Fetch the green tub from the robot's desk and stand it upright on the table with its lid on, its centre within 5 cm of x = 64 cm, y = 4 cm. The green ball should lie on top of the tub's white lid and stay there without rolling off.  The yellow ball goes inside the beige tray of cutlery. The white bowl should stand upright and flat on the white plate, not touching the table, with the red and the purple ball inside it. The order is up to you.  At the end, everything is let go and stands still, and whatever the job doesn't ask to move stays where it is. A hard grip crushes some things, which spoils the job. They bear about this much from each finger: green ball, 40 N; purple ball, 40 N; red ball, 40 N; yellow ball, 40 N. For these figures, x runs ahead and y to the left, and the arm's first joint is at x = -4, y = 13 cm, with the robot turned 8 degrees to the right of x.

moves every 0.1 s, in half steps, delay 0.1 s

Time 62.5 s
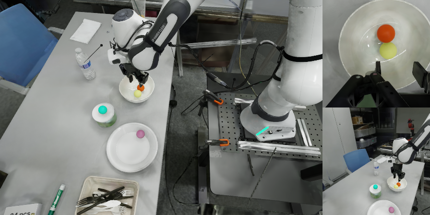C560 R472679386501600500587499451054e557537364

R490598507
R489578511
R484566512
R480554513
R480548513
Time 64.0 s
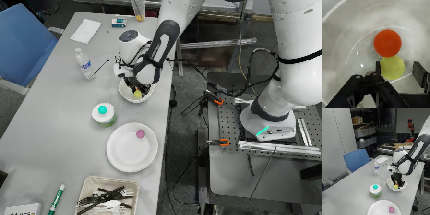C560 R473699385501600497587498451054e548548369

R486518511506502501500
R487518510506502501500
R487518510
R487518510
R487518510
R487518510
R489518506
R492514503
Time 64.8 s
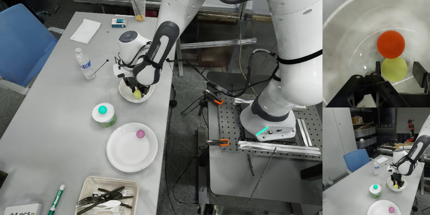C560 R472700386500600499587499451054e547549369

R494508502
R497502502
R498498504
R500498503
hold
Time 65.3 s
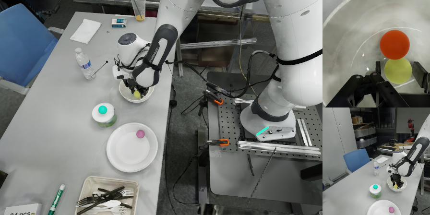C560 R471702387500600500587500450054e546550368

hold
hold
R501498502500500500460
R501498502500500500460
R501498502500500500460
R500498500500500500460
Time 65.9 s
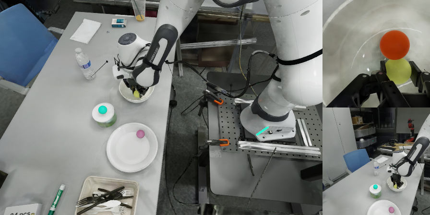C560 R471702387500600500587500450039e546550368

R500498500500500500461
R500498500500500500461
R500498500500500500461
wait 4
R502474499
R502452499
R503408498
R507370492
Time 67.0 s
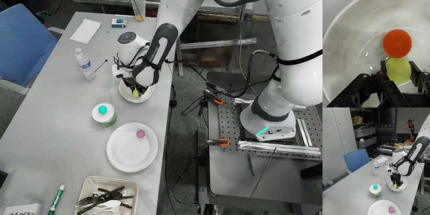C560 R470699388499600500587501450039e547548368

R513358455
R521360419494502495490
R527404391491504494490
R530444381489504496490
R530478381489506496490
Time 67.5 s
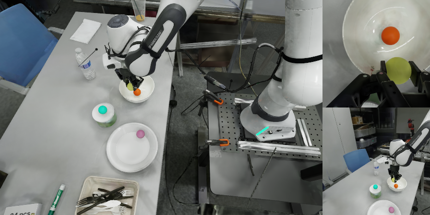C560 R467677377499600501587502450039e555538361

R529494412491506494490
R524498416492506496490
R518496415492506496490
R514494403490506497490
R514492419492504499490
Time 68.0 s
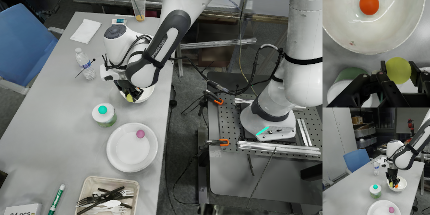C560 R468678363500600498585499448039e555536357

R514492416492504499490
R514492413492504499490
R513492402492506499490
R512490420493506500490
R512492417493506500490
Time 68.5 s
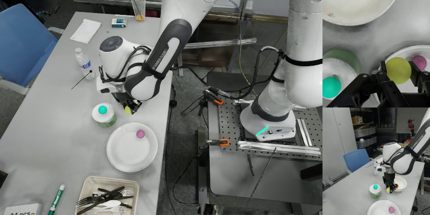C560 R467679348501600495585497447039e554535353

R511492416492506499490
R511492406492506499490
R512494423492504499490
R510496417492504499490
R508496416492504499490
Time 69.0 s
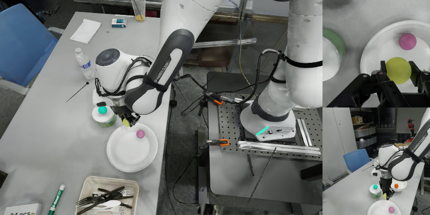C560 R467678333501600493584495446039e553535348

R505498405492506499490
R505500421492506499490
R502502418492506499490
R499502413492506499490
R496504402490506500490
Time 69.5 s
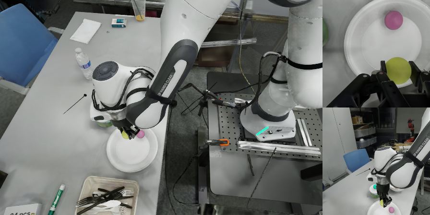C560 R468678319501600491583494444039e553535344

R494504419492504499490
R494504416492504499490
R493506412490506497490
R493506402489506499490
R494506419490506497490
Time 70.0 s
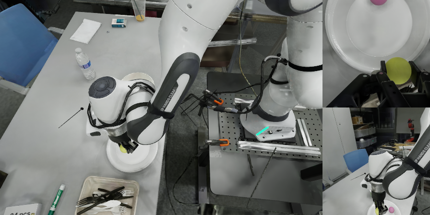C560 R467678305501599489582493443039e551537339

R494506416490504497490
R493504412490506497490
R492504400489506499490
R495504418490504497490
R494504414490504497490
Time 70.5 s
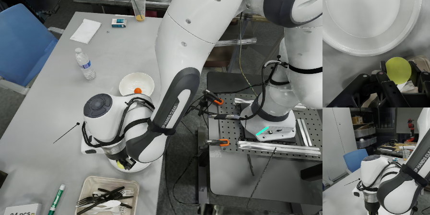C560 R466679290501599487581492442039e549539335

R493506412490506497490
R492506400490506497490
R495504418490506497490
R496508415489506496490
R493512412489506496490
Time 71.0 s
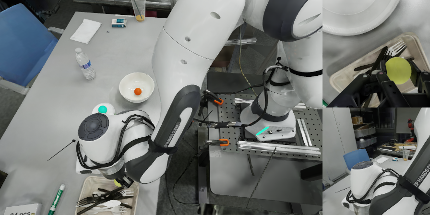C560 R466679275500599484580491440039e546542329

R491514403489506496490
R493514422492504496490
R496534432492504496490
R495550448494504495490
R494558459495504496490
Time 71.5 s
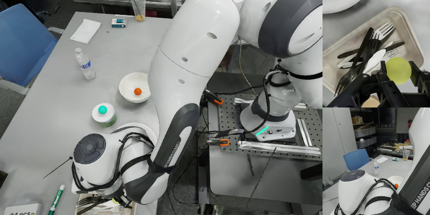C560 R466682261500598482579488439039e543547324

R492560473496502498490
R492554483
R491546492
R491536494
R492528496
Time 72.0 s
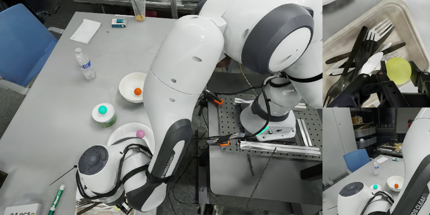C560 R466692258501598480578486439039e539554322

R492524496
R494522495
R494522495
R495522496
R495518496
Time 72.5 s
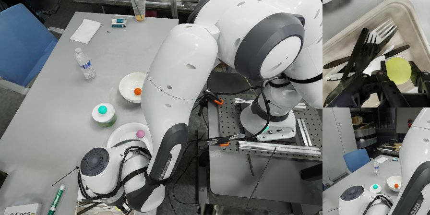C560 R465695258502598480578486438039e538556321

R494512499
R494508499
R494504499
R494504499
R496504498
R496504498
R497504500
R497504500
R497504500
R497504500
R497504500
hold
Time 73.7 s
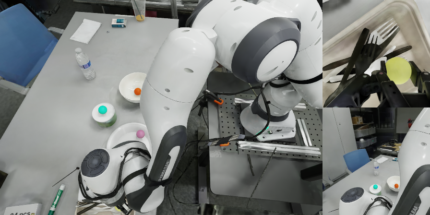C560 R465697257501598480577486438039e537558321

hold
hold
hold
hold
hold
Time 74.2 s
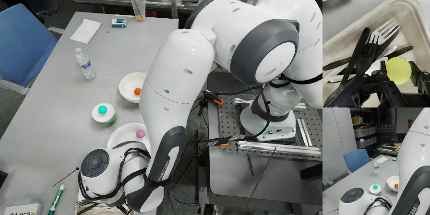C560 R465697257501598480578486439039e537558321

hold
R502498499499502498514
R502498499499502498513
R502498499499502498513
R502498499499502498507
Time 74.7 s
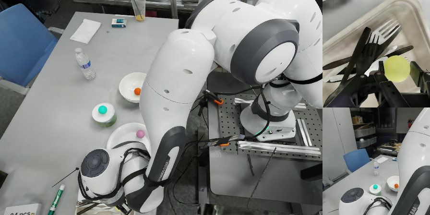C560 R464697257501598480578487439049e537558321

hold
hold
hold
hold
hold
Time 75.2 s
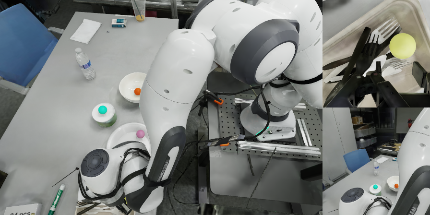C560 R464697257501598480578486439052e537558321

hold
hold
R503476500
R503454500
R506414511
R510380523
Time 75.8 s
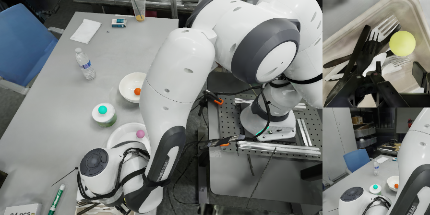C560 R464695257501598479577486438052e537557321

R521390557504498499500
R533416586509496498500
R546450606510496497500
R551478612510496497500
R551492612510498497500
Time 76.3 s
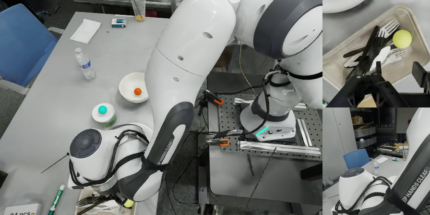C560 R463681268500598481577488438052e544546326

R548496612512498499500
R539492584510498500500
R535490582508496501500
R533490586510496503500
R534492600511496504500
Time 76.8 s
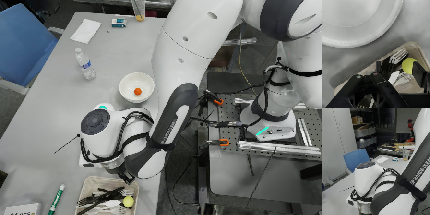C560 R468681282503599485577489437052e547542331

R528492582508496504500
R530492585509496506500
R530492588509496506500
R531494600511496504500
R528492579511496504500
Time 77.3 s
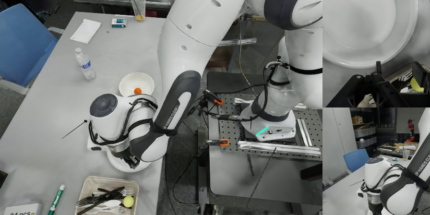C560 R470682296502599488577491437052e549539334

R527492585511494504500
R528492587511494504500
R531492600511494504500
R526492581509496506500
R528492579509496506500
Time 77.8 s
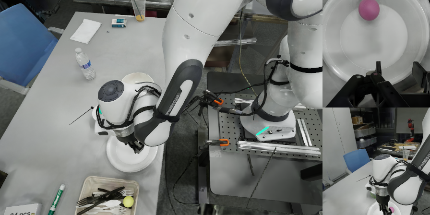C560 R473683312502600493577494436052e552536338

R528492572511494504500
R528490569510494503500
R524490565508494504500
R521490557508494504500
R519490548508494504500
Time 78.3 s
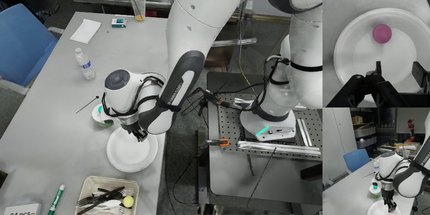C560 R475683322502600496577496436052e554535340

R520490540506494505500
R518490534505494504500
R519490531505496504500
R517490532505496504500
R516490531505496504500
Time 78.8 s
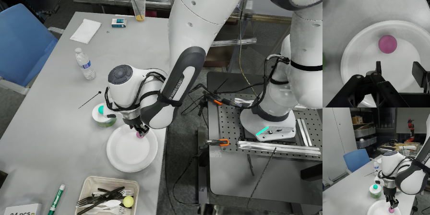C560 R477684327502600497577497436052e554534342

R516490528505494504500
R515490523505494504500
R513490517505494504500
R514490515505494504500
R513490513505496504500
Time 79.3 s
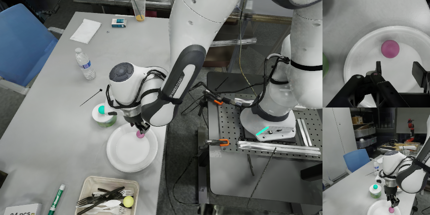C560 R477684330502600498577497436052e555534342

R513490513505496504500
R511490511505496504500
R511490511505496504500
R513490510504496505500
R513490510504496505500
R513490510504496502500
R513490510504496502500
R511490511504496502500
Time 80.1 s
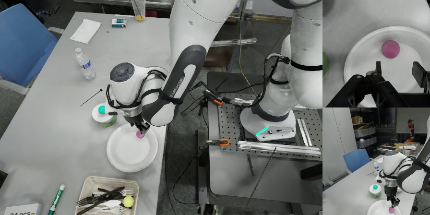C560 R477684330502600498577498437052e555534342

R513490510504496502500
R511500511504496502500
R511510511504496502500
R511520511504496502500
R510530510504496502500
R508538507
R506540505
R504546505
R501550504
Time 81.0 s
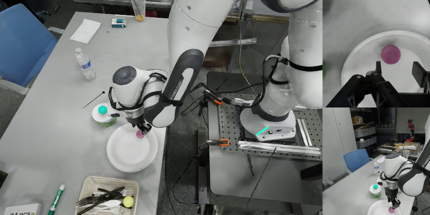C560 R478689331502600498578497437052e552536343

R498552504
R497550502
R494544502
R493538500
R491528502
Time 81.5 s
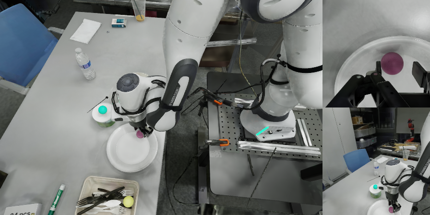C560 R479697331502600498579497438052e547540342

R493524500
R493522500
R494522502
R494524502
R494520502
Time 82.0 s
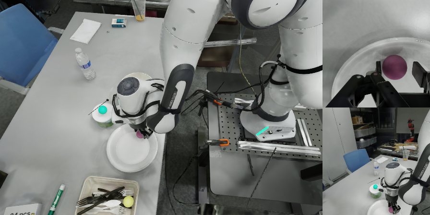C560 R479701331502600498579497438052e545543342

R496514501
R496508501
R496504501
R496502501
R496502501
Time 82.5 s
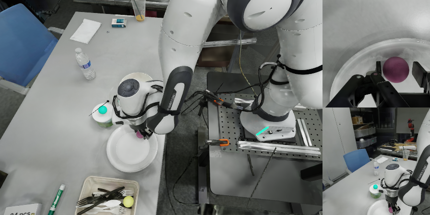C560 R479702331502600498579498438052e543545342

hold
hold
hold
hold
hold
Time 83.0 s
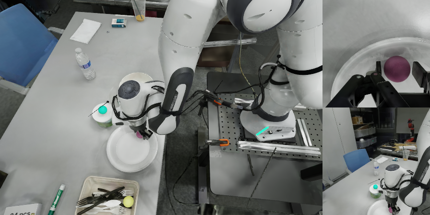C560 R478703331501600500579499438052e543545342

hold
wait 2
R500500500500500500460
R500500500500500500460
R500500500500500500460
R500500500500500500461
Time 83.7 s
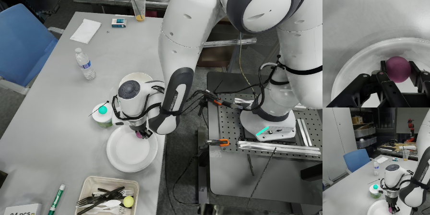C560 R478703331501600500579499438039e543545342

R500500500500500500461
R500500500500500500461
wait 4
R500476500
R500452500
R501406502
R507366502
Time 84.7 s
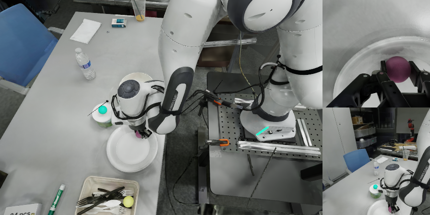C560 R477701331500600500579500438039e545543342

R511352517499504498490
R516356533498508497490
R517390558496522495490
R516424573496534495490
R520458555495528494490
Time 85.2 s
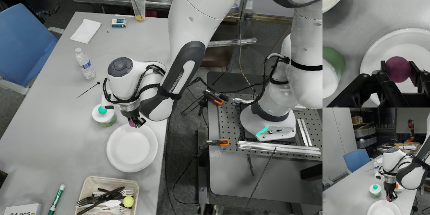C560 R472680337498600502574503432039e555533343

R515482559495530494490
R507492562495534494490
R501492560496534495490
R492492569496536495490
R486494574494540495490
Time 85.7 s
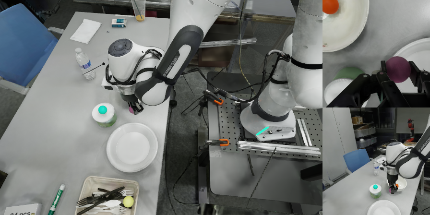C560 R472677351498600502559503419039e558532346

R484498565494536495490
R481500570494538495490
R480502573494540495490
R482502562494536495490
R480504566494538495490
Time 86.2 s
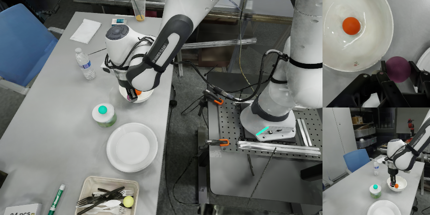C560 R468676366498600502539503408039e556533350

R478504570494540495490
R481504560494536495490
R481512560492538496490
R479522559492542496490
R482546546492532496490
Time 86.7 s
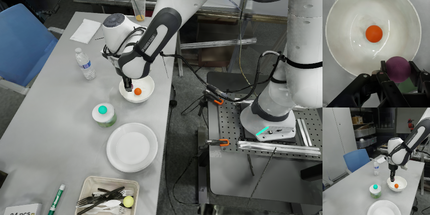C560 R464676380499600503516503401039e553537353

R487562533492520496490
R491568517492510496490
R491564504493506498490
R489554499494504499490
R491544494494502502490
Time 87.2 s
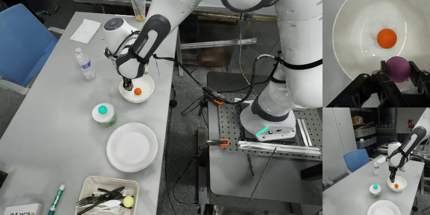C560 R463686387501600502507502400039e547544357

R492534493494502502490
R495528494494502502490
R495524494494502502490
R495522494494502502490
R495522494494502502490
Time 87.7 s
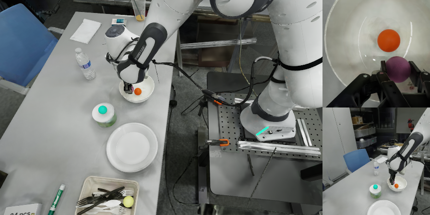C560 R463693387501600502507502400039e543548358

R495522494493502500490
R497516492493502500490
R495510494494502502490
R495504494494502502490
R497502492494502502490
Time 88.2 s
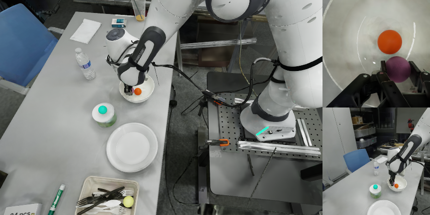C560 R463695387501600502507502400039e542550358

R497502492493502500490
R498502491493502500490
R498502491493502500490
R498502491493502500490
R498502491493502500490
R498502491493502500490
R500502493
R501502494
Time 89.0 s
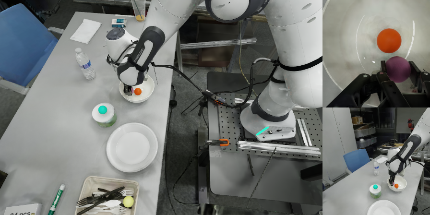C560 R462695387500600501505501400039e542550358

R502500496
hold
hold
hold
hold
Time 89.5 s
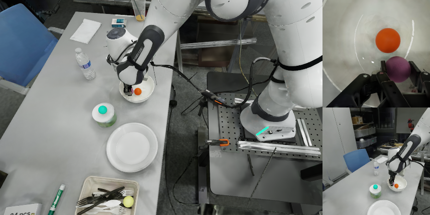C560 R462696387500600500505500400039e542550359

hold
hold
hold
hold
R500498500500500500514
R500498500500500500511
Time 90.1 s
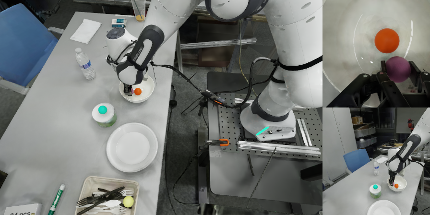C560 R462696386500600499506499400039e542550359

R500498500500500500511
R500498500500500500505
hold
hold
hold
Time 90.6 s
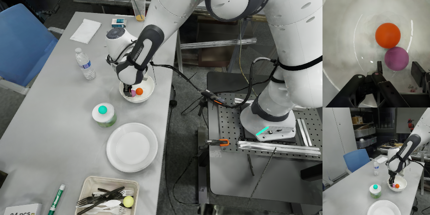C560 R462695386500600499506499400050e543549359

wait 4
R503478500
R503454500
R506418511499502498486
R509390521497502500486
R519406548487500500489
R529434571480500500500
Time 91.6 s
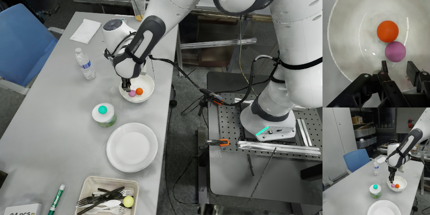C560 R461686388501600498505498400036e546546359

R536466586474500499500
R535490594472500499500
R529500594472500499500
R518506589472500499500
R509532571474500499500
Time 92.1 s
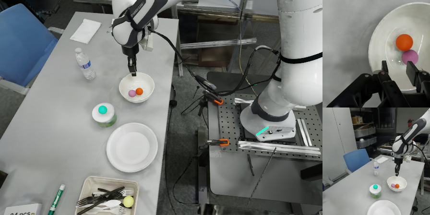C560 R469678404502598481505481402035e552544369

R502552552477500500500
R496556531484500499500
R490560510492500499500
R486554498
R486546491
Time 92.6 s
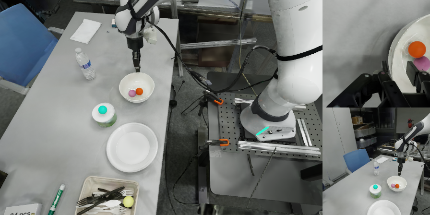C560 R472683412502595469505469405035e552550378

R488540494
R490532500
R491530504
R491532504505502504500
R491534504507502502500
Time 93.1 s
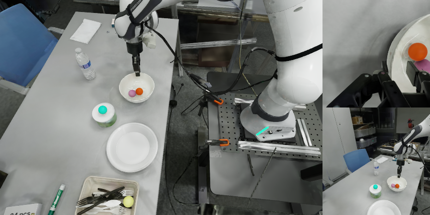C560 R471688410503594467506467406035e550554379

R492536503507502502500
R494532505506502501500
R494526505
R493520508506502501500
R492516509507502502500
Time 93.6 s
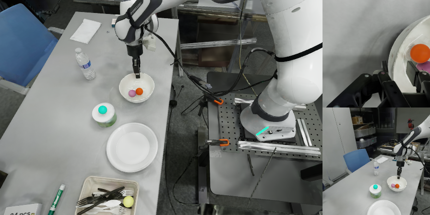C560 R471691409503594467506467406035e549555380

R492516509507502502500
R492516509507502502500
R493516508506502501500
R493516508
R493516508
R493516508
R493516508
R493516508
R493514508
